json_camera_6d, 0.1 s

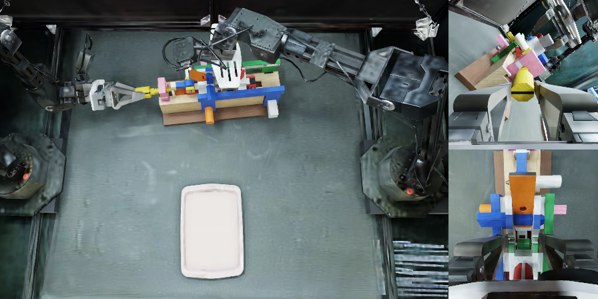R -9 -172 932, -17 27 95, -10 -96 26, 40. L -202 -136 965, 99 -10 4, 7 36 -93, 25. Camera 993, 1 -25 -97
{"right": {"position": [-0.009, -0.172, 0.932], "rotation": [-0.979, 0.053, -0.195, -0.103, -0.960, 0.259], "gripper": 0.040}, "left": {"position": [-0.202, -0.136, 0.965], "rotation": [-0.081, -0.927, -0.367, 0.074, 0.362, -0.929], "gripper": 0.025}}

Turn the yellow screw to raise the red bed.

{"right": {"position": [-0.009, -0.172, 0.932], "rotation": [-0.979, 0.053, -0.195, -0.103, -0.960, 0.259], "gripper": 0.000}, "left": {"position": [-0.202, -0.137, 0.965], "rotation": [-0.052, -0.739, -0.672, 0.104, 0.665, -0.739], "gripper": 0.000}}
